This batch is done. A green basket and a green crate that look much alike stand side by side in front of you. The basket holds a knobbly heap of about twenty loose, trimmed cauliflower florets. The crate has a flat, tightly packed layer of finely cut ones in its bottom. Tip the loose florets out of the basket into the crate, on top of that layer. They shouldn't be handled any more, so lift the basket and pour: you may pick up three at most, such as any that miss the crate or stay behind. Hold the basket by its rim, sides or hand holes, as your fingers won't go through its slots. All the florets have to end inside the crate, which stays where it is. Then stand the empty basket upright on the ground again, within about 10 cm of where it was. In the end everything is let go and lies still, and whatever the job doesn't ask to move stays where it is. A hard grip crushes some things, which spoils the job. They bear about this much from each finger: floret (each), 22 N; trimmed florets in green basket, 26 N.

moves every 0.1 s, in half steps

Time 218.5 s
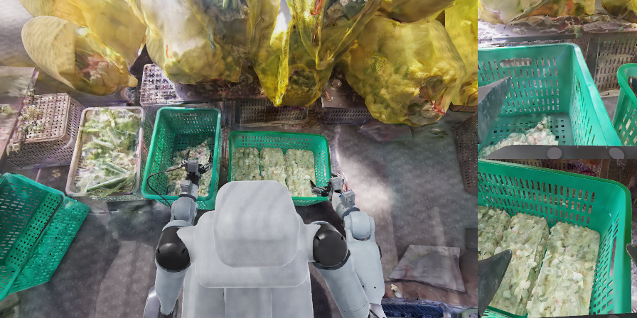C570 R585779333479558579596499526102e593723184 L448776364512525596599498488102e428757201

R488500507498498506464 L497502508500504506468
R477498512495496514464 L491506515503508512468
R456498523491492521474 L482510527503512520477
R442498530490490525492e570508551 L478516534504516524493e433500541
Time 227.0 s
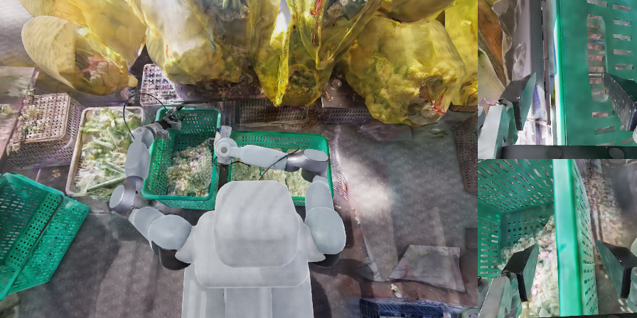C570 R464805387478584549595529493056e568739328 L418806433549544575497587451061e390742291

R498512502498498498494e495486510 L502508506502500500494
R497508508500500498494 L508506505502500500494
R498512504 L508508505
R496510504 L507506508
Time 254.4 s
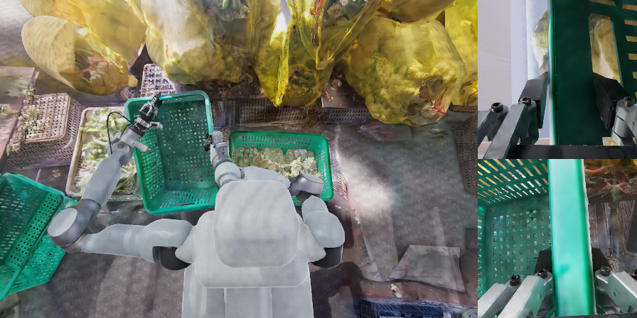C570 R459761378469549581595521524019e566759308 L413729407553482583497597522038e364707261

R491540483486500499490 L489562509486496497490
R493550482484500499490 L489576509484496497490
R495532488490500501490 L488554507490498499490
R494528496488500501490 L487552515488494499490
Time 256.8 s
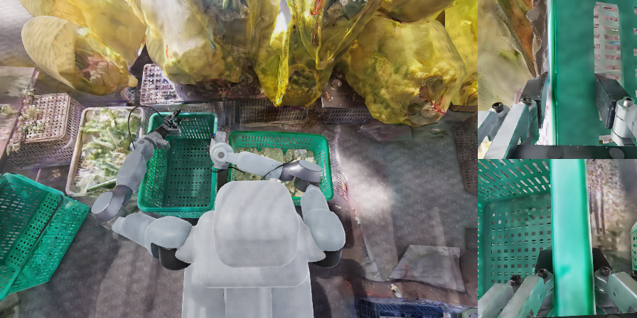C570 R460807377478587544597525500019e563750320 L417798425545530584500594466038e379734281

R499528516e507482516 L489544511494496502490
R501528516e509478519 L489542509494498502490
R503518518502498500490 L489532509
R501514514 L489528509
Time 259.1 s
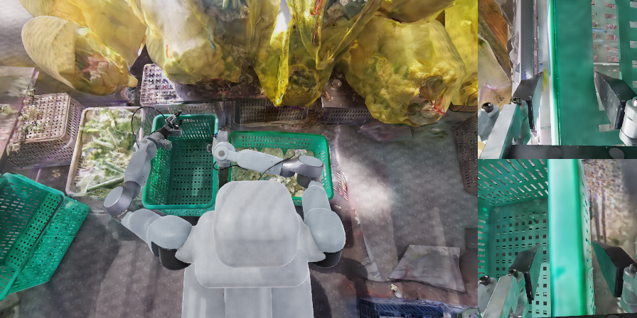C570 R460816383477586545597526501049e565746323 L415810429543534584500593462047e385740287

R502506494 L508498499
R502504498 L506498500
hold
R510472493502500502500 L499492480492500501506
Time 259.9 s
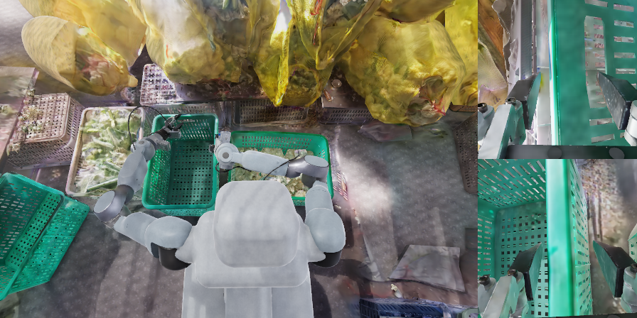C570 R464806380475585547596528500049e570744323 L414807422544541580500589454052e379734281

R509444489506500506500 L478478468490500501500
R511442485506500506500 L486470467490500499500
R517430481507502508500e535474509 L487458457486500499500
R517424483507502508500e533468514 L477432464488500501500
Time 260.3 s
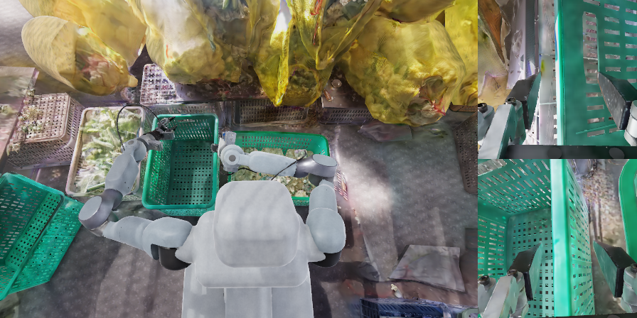C570 R467794376473582551595532500049e577742323 L409799414543549576501584446052e372726274

R513430483506500506500 L488418473490502501500
R505456488 L501434486
R500474496 L504454498
R500486500e505472518 L506478496
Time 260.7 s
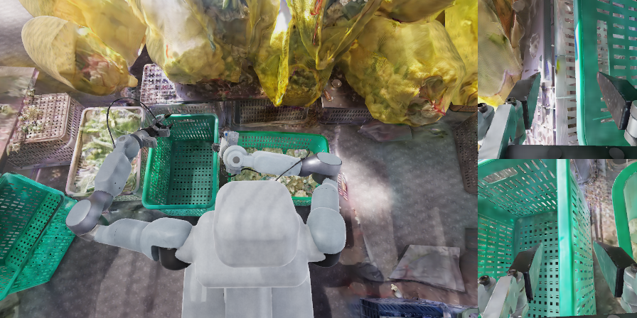C570 R469787374471580552594533501049e579739324 L408789411543551574500582443052e369718270

R500488502e505466520 L500482498
R504490504 L496482500
R502494500 L498484500
R500494500 L500484500
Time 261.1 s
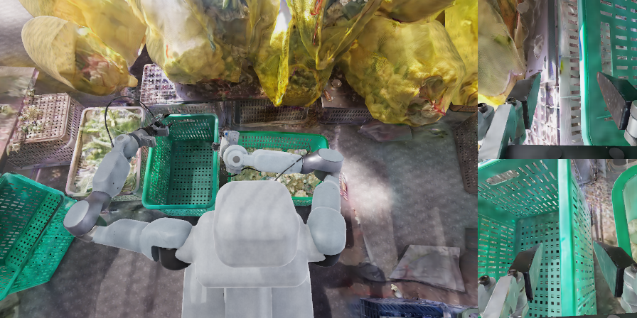C570 R469785374471580552594534501049e580734327 L408786411543551574500582443052e368717270

R500492500e503468518 L500484500498500500500
R500492500e505462520 L500486500
R502492506 L498488502
L498496502
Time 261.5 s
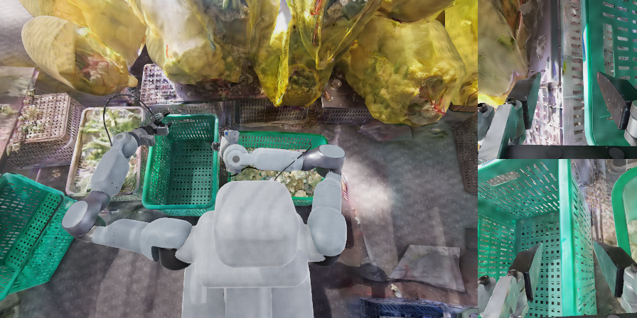C570 R469784374471580552594534501049e581730329 L408784411544552574500582442052e367716269

hold
hold
hold
hold
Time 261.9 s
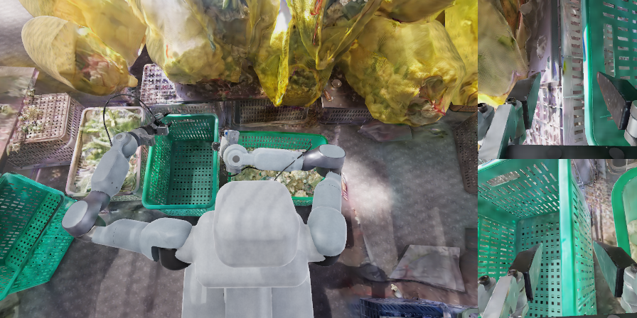C570 R469784374471580552594534501049e581730329 L408784411544552574500582442052e367716269

hold
hold
hold
hold
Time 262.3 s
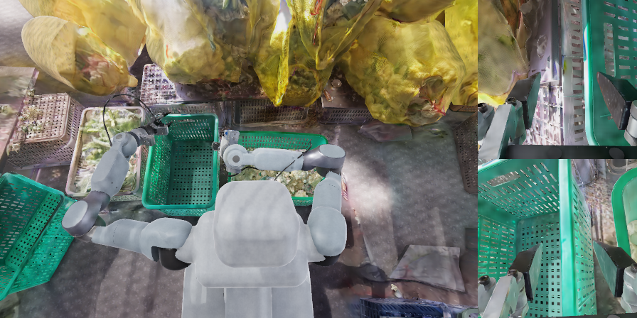C570 R469784374471580552594534501049e581730329 L407783411543552574500582442052e367716269

hold
hold
hold
hold
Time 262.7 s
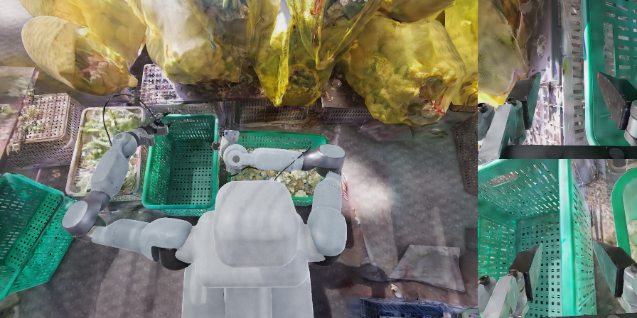C570 R469784374471580552594534501049e581730329 L407783411543552574500582442052e367716269

done
